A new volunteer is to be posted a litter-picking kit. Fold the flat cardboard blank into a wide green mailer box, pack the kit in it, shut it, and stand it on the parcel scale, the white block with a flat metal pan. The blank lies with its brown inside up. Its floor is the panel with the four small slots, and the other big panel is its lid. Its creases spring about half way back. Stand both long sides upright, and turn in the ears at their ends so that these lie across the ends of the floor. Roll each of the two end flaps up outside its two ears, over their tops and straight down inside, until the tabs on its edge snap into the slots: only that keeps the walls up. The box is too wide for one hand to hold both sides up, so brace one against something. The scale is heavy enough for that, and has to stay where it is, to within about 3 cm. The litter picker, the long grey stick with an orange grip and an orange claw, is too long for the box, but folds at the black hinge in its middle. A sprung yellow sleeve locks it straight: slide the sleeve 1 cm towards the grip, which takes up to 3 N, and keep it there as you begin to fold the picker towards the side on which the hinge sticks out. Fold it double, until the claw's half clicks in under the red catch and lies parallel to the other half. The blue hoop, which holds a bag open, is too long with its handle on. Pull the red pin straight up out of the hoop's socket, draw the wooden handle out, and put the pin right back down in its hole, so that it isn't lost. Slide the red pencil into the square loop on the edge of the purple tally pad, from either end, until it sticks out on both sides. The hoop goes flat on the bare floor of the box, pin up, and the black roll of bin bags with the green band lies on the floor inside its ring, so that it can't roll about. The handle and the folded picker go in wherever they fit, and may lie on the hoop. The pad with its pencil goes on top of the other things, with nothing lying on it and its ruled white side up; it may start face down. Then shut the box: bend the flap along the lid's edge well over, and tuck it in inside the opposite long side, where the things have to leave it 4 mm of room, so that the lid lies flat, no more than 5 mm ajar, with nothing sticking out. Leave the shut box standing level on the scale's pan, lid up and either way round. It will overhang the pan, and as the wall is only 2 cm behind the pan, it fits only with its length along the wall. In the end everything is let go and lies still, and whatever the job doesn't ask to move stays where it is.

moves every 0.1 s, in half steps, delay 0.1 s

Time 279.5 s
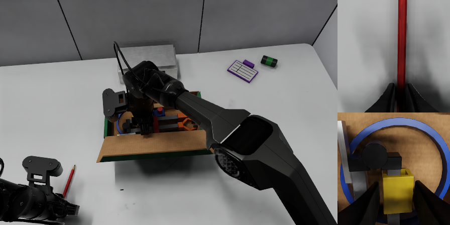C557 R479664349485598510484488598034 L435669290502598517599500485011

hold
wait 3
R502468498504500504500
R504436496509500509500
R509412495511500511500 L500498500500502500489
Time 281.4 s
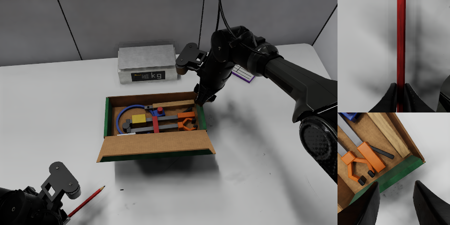C557 R525646358481597515551497586034 L445660280513599511564500423007

R619506569504582515536 L635496483495576508494
R617510585511590513521 L652496493495572510494
R616514599515592512500 L655496495497570512494
R615520607517592510500 L657498499499544506494
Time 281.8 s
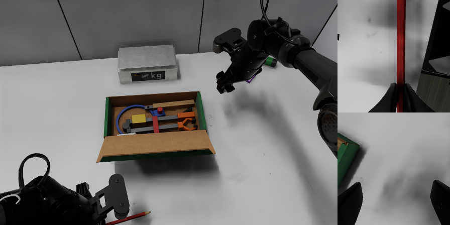C557 R544647370483596524584501554069 L467659278513599503523500403007

R619520610519592506500 L655498503500522498494
R621518610520592502500 L656498509501504492494
R623516610520592500500 L658496511499498490494
R623514608520592500500 L658494511499496490494
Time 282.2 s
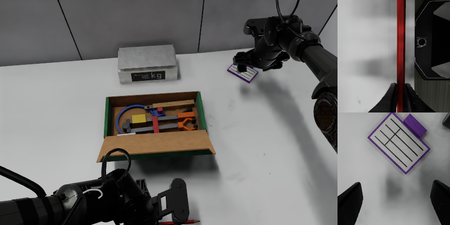C557 R560650385495593536599501511069 L490659279513599501507501400007

R624516602518592500500 L656494509499496490494
R586512562510562499500 L658496511499480490494
R548510523504532498500 L659498516499462492494
R518506502500510496500 L626500522498436496494
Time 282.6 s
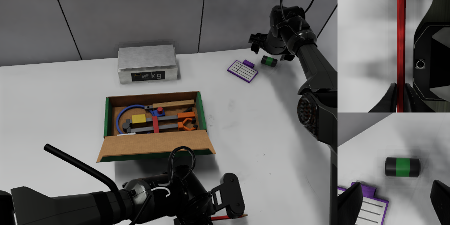C557 R579653402516589543592502461069 L521660281519598502512500401007

R506500503 L592502524498418498494
R504500502 L549504526498404500494
L525502525498398500494
L510502523498394500494
